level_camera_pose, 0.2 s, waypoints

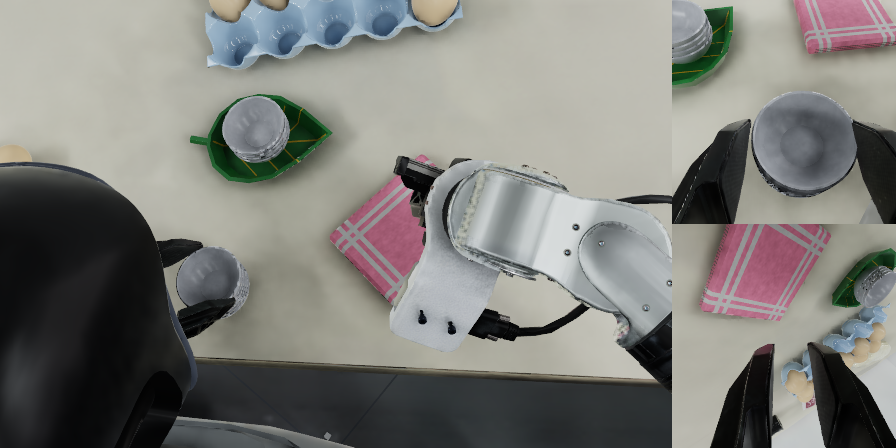R -78 619 280, -36 81 45, -82 -51 25, 19. L -278 679 262, 73 51 46, 53 -1 -85, 56. Camera 727, -22 89 39, 97 24 0
R480655320464581545418449525019 L430670315573551546553499415056

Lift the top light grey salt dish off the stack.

R480655320464581545417450525020 L430670315573551546553499415045
